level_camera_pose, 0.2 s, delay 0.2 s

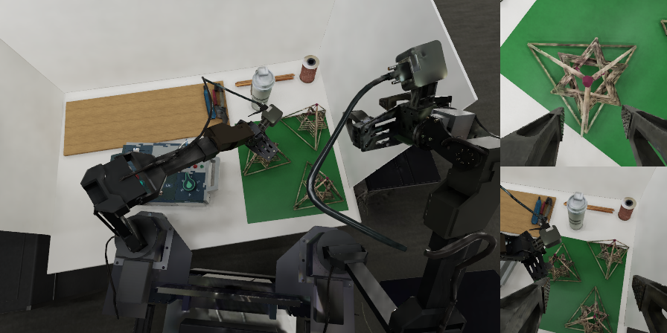R 212 425 244, -24 70 68, 94 0 34, 68. L 39 819 342, 24 94 25, 73 0 -69, 49. Camera 995, 1 95 31, 100 -1 0
R553606311476570568594500534068 L510705336524594525573500431049

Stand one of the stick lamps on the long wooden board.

L511714338523594524573500432026
